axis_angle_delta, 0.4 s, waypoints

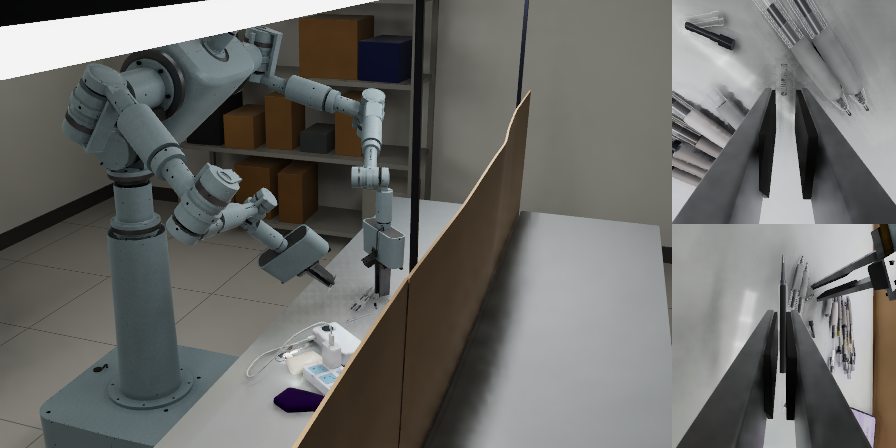R 383 -39 81, 45 58 -67, 77 13 63, 4. L 494 70 23, 0 1 -100, -72 69 0, 12. Camera 1001 -1676 867, -32 88 -34, 94 34 0

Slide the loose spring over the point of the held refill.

right position: 0.0 0.0 0.0; gripper: 0.0
left position: 0.0 0.1 -1.0; rotation: 0.43 -0.50 -0.75 0.2; gripper: 1.1
